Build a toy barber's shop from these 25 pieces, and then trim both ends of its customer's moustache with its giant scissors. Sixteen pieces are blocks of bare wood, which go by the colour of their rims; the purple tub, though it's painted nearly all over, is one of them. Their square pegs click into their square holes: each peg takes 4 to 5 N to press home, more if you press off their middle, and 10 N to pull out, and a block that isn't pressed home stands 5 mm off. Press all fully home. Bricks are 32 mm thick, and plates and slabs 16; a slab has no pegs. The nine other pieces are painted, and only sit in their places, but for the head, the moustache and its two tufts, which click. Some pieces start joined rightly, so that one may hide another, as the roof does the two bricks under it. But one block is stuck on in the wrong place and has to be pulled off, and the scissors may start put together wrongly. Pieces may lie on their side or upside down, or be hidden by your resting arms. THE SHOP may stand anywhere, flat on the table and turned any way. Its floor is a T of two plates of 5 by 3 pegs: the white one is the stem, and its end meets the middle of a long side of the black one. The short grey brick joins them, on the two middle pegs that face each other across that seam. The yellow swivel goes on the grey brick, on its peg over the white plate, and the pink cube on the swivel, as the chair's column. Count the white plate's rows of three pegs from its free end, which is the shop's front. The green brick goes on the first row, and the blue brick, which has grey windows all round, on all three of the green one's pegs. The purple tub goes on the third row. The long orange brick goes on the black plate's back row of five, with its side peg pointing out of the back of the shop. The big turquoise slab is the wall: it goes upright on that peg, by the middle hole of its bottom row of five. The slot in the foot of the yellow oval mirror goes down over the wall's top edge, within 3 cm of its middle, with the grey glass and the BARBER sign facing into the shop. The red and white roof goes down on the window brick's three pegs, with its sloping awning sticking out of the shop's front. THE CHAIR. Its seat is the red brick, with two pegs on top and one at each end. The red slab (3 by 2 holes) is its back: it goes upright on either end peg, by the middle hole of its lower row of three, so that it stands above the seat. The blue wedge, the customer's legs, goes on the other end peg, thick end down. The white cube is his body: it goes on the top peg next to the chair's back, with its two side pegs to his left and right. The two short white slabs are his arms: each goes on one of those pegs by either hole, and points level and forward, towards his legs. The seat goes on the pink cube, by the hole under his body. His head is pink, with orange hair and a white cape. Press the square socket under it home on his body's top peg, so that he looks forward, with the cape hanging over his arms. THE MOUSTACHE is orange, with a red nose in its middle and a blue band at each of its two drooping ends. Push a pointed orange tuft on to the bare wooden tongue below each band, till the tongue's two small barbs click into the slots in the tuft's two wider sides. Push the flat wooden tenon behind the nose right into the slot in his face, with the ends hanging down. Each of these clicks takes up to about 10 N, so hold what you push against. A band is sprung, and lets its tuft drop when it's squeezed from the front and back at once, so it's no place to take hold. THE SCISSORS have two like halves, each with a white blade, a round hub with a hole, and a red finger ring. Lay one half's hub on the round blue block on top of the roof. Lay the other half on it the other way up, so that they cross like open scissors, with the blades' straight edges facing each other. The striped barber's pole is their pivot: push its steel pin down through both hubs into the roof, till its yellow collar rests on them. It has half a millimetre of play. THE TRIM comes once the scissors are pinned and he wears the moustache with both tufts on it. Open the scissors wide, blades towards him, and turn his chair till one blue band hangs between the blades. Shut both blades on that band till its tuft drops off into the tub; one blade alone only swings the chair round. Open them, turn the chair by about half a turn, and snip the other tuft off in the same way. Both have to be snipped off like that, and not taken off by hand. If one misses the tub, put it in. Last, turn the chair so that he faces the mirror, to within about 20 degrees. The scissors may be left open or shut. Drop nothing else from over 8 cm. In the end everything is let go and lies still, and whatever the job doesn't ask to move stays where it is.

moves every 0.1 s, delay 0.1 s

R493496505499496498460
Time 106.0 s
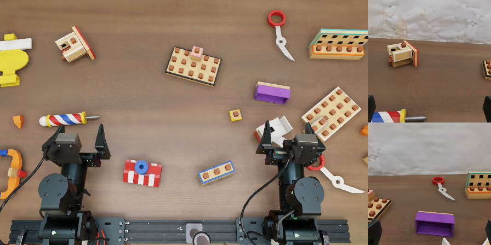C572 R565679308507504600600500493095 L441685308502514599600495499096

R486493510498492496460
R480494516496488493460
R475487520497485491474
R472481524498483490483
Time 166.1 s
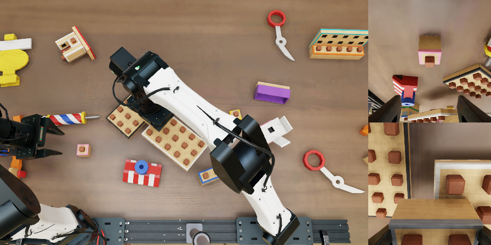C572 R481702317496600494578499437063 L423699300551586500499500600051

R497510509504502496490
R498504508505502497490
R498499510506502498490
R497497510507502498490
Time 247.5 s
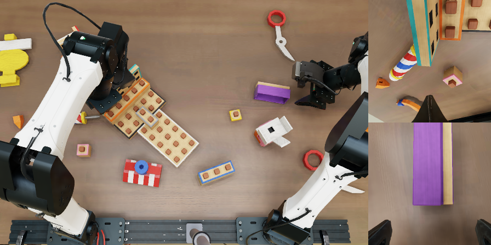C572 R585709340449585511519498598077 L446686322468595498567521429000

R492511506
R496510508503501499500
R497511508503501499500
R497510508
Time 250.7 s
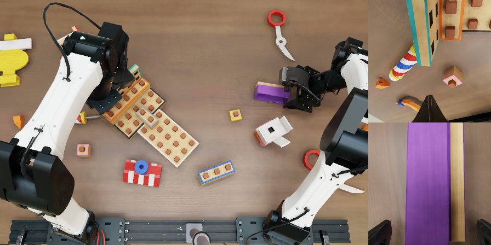C572 R579718341450586511518499598068 L446686322468595498567521429000

R500500501500500500467
R500499501500500500484
R501499500500500500484
R501499500500500500484
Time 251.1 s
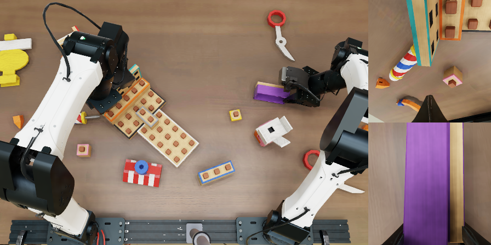C572 R579718341449585511518499598041 L446686322468595498567521429000

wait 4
R500484500 L510501500501497497540
R499469499 L519501501503495493540
R499461499 L524502502503493491540
R490456494498505503490 L531505505504490488540
R481454488496510505490 L536508507505486487540
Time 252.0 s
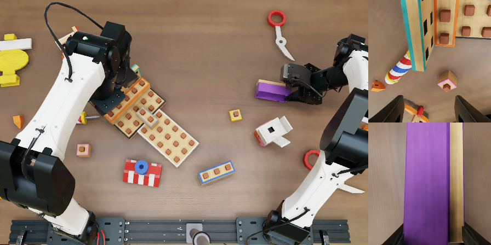C572 R579714341449585510519500598041 L450686323472596499570520432056

R475453492498516506490 L541507509506483484522
R472456499501519507490 L545504509507481482506
R470461499500522509490 L547499510507479480500
R470464499500523510490 L549496510507478479500
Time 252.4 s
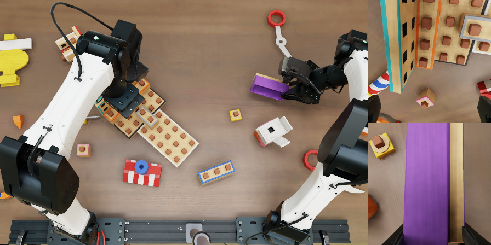C572 R572704339446583514532505595041 L460687325484599502581514443086

R470465497498524512490 L550494509505478478500
R470464496498523513490 L551494507504479478500
R470464496498523514490 L552492506502479477500
R470465494497522514490 L553491505501479477500
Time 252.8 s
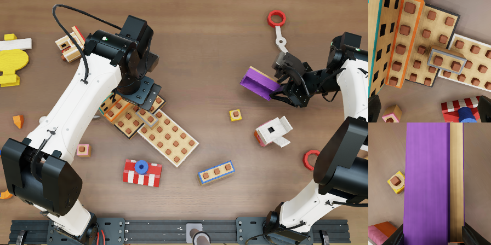C572 R563697336441578521550515585041 L473685327501600507591502460087

R469466492496521515490 L554488504499480476500
R470466491496520516490 L554486504498480476500
R470469489495520517490 L553483503497481475500
R471470488494519517490 L552481501496481475500
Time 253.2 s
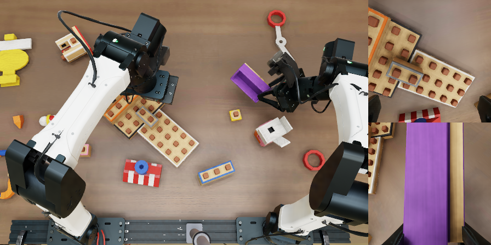C572 R555691332437573526562528573041 L486682328517598508596485474087

R472471487493518517490 L552478499494482475500
R472472486493517518490 L552474498494483475500
R473474484493516518490 L552470497493485475500
R474475483492514518490 L551469495492486475500
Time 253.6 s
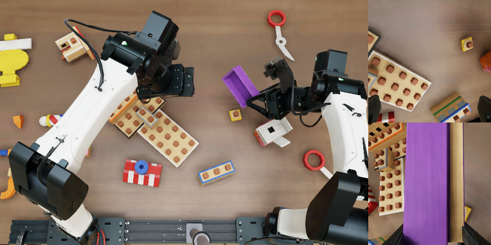C572 R546686325431566529568546557041 L499678327535593509593465492087

R482478492496510513490 L537475497493490480500
R485480494497509512490 L534476495493491481500
R486483493498508511490 L531476495493492483500
R487485492499506509490 L528477495494494485500
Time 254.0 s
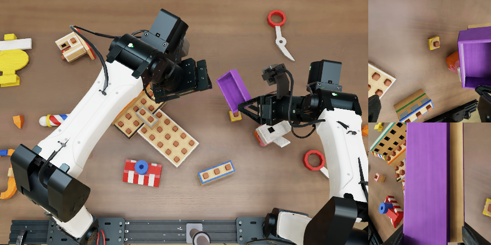C572 R539682319425559531566563540041 L510671326551586507586449507087

R488483494501505508490 L528477494495496485500
R490483497502504508490 L526481495495497487500
R491485497502503507490 L524484495496497488500
R493485498504502505490 L521486495497498490500
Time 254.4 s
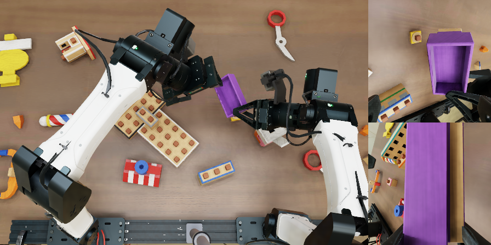C572 R535681316423555531563571531041 L516668324558581505580441515087

R494486499505502504490 L518491498498499492500
R495487499506501503490 L515495499499500493500
R496488500506501503490 L514498500500500494500
R496488501506500503490 L514501500500501495500
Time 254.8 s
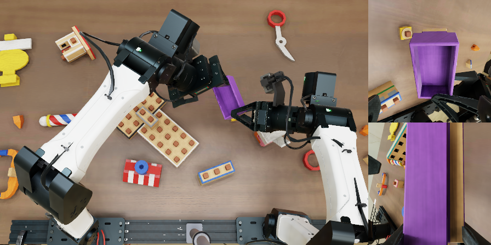C572 R534680314421553531561574527041 L520666324562578505577438518087

R496488500506500503490 L514505499500501496500
R496488501507500502490 L512506499499501497500
R497488501507500501490 L509506499499501497500
R497488502508500501490 L507504500
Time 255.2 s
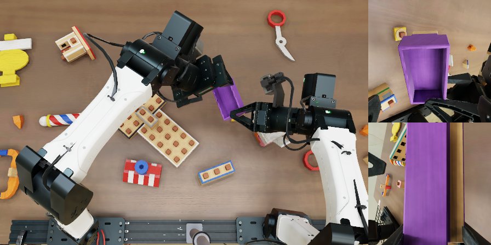C572 R533680313421552531560576524041 L522666324563577506576437517087

R498489503508499500490 L506503499
R498490503509499500490 L506503499
R499490503509499500490 L506503498
R499490504509499500490 L505503498
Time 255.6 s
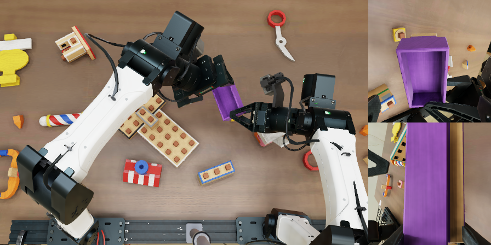C572 R533680313421552531560577524041 L522666324563577506575437517087

R499489503509499500490 L505503498
R499489504509499500490 L505503498
R499489504509499500490 L505503498
R499489503509499500490 L505503498
R499489503509499500490 L505503498
R499489504509499500490 L506503498
R499489504509499500490 L506503498
R499489504509499500490 L505501498
R499489503509499500490 L505500498
R499489504509499500490 L504501498
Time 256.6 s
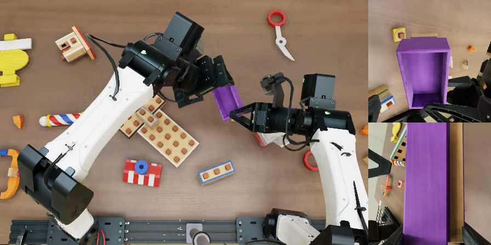C572 R533680313421552531560577524041 L522667324564577506575436517087

R499491503508499500490 L504501498
R499493503506499500490 L504501498
R499494502506499500490 L504501498
R499494502506499500490 L504501498
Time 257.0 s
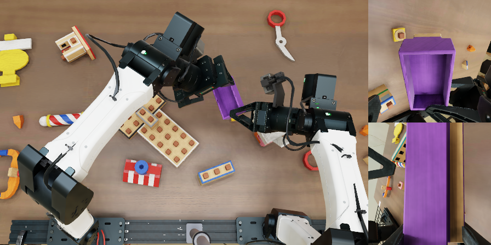C572 R533679314420551532559576526041 L523667324564577506575436517087

R499494502506499500490 L504500498
R499494502506499500490 L503500499
R499494502505499500490
R499495502505499500490
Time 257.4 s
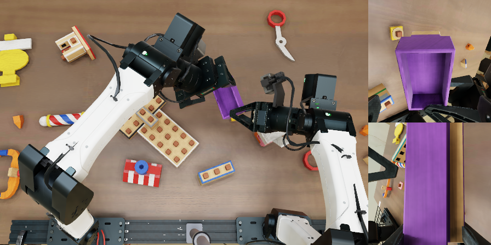C572 R533678314420551533559576526041 L523667324565576505574435517087

R500496501504499500490
R500497501503500500490
R500498501
R500498501
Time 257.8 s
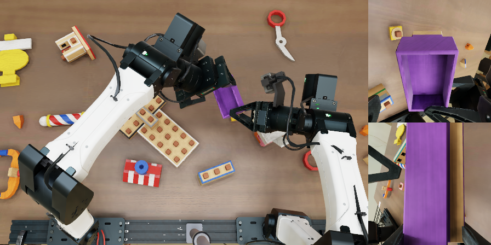C572 R533678314420550534559576528041 L523667324565576505574435517087

R500498501
R500498501
R500498500
R500498500
R500498500
R500498500
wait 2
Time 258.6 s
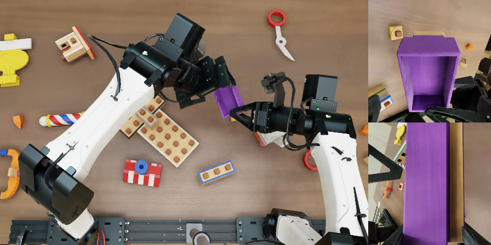C572 R533677314420550534559575529041 L524667324565576505574435517087

hold
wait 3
L506506500499500501500
L511512499499501502500
L512512500
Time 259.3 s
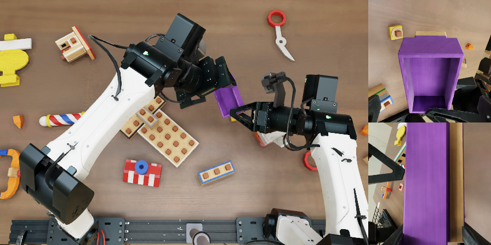C572 R533677314420549535559575530041 L524668323565576504574436517087

L511511502
L508507504
L507506505
L506507505
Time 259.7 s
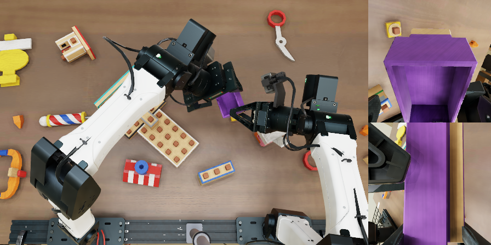C572 R533677314420549535559575530041 L528672322564576501575436517087

L504506505
L504506505
L504506504
L505507504
